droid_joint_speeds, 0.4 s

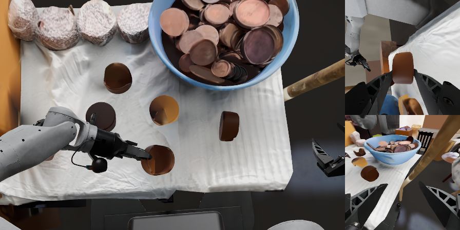R joints -124 -78 153 -122 0 28 80, 264 -408 180, 77 29 -57, 38 -92 4, 82. L joints 26 -32 22 -92 71 -42 35, 250 67 59, -27 -85 -46, 11 44 -89, 49. Camera 109 0 1067, 25 -2 -97, -6 -100 0

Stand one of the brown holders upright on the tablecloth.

[0.00, 0.00, 0.00, 0.00, 0.00, 0.00, 0.00, 0.00, -0.06, 0.07, 0.02, 0.12, 0.18, -0.10, 0.24, 0.02]
